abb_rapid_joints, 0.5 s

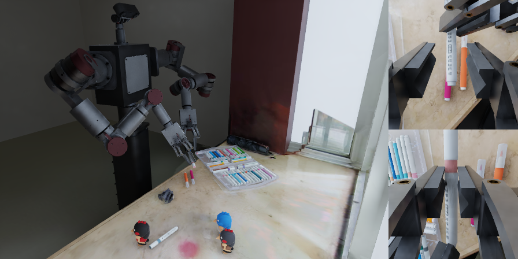R joints 126 -100 -118 -98 -6 105 107, 350 -102 121, 51 11 -85, -74 -44 -50, 12. L joints 21 87 2 -97 -37 65 -59, 328 -51 158, 28 -50 -82, -87 -49 0, 32. Camera 744 -1148 687, -32 88 -34, 94 34 0
T_ROB_R: MoveAbsJ [126.1,-100.1,-118.2,-97.8,-6.0,104.8,107.1], vmax, fine, tool0;
T_ROB_R: g_MoveTo 12.2;
T_ROB_L: MoveAbsJ [21.0,87.5,2.3,-97.3,-37.3,64.5,-59.2], vmax, fine, tool0;
T_ROB_L: g_MoveTo 31.5;

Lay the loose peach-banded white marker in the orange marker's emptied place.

T_ROB_R: MoveAbsJ [129.1,-101.7,-116.8,-100.7,-6.7,111.0,105.2], vmax, fine, tool0;
T_ROB_R: g_MoveTo 0.0;
T_ROB_L: MoveAbsJ [21.5,87.5,2.5,-97.3,-37.2,64.3,-59.4], vmax, fine, tool0;
T_ROB_L: g_MoveTo 33.0;
